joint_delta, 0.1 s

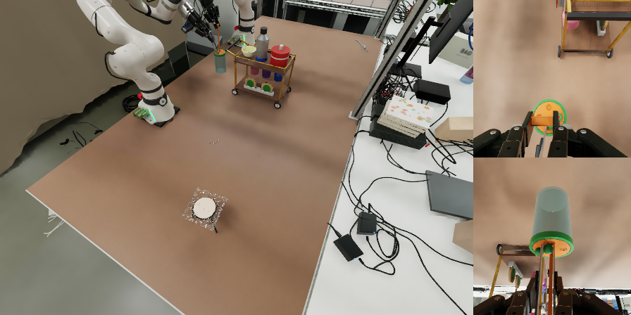R joints -7 -50 105 -114 -1 120 -81, -12 44 218, 77 3 -63, -5 100 -2, 28. L joints -6 -63 -72 -127 -38 105 -61, 41 50 293, 42 3 -91, 5 -100 -1, 27. Camera 825 -1088 780, -30 52 -80, 87 49 -1

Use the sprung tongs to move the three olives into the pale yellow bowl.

R497499501505506498499498 L500500500500500500500473
